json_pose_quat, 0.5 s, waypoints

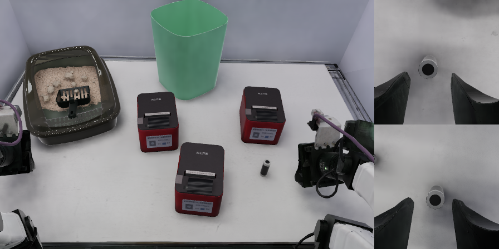R 212 -319 49, 67 15 -72, 19 -98 -3, 46. L 241 402 45, 69 6 -72, 10 -99 2, 44. Camera -243 3 699, 69 -2 -72, -1 -100 2
{"right": {"position": [0.212, -0.319, 0.049], "rotation": [0.050, -0.925, -0.082, -0.368], "gripper": 0.046}, "left": {"position": [0.241, 0.402, 0.045], "rotation": [0.010, -0.926, -0.051, -0.373], "gripper": 0.044}}

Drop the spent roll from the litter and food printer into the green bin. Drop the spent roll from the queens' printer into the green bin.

{"right": {"position": [0.227, -0.323, 0.027], "rotation": [0.033, -0.919, -0.076, -0.385], "gripper": 0.047}, "left": {"position": [0.258, 0.408, 0.028], "rotation": [0.023, -0.921, -0.056, -0.385], "gripper": 0.045}}
